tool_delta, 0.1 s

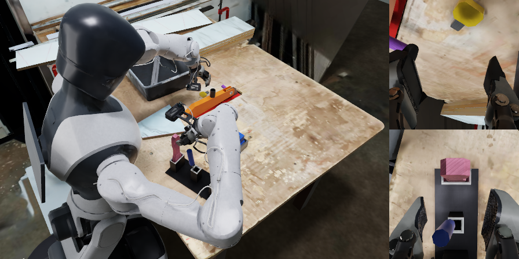R -46 820 727, -51 77 38, 60 0 80, 58. L 36 939 1225, 31 93 21, -91 22 36, 60. Camera 1037, 0 73 69, 100 0 0

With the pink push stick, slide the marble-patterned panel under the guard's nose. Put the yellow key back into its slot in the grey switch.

R500500500500500500501 L512511512499502535501
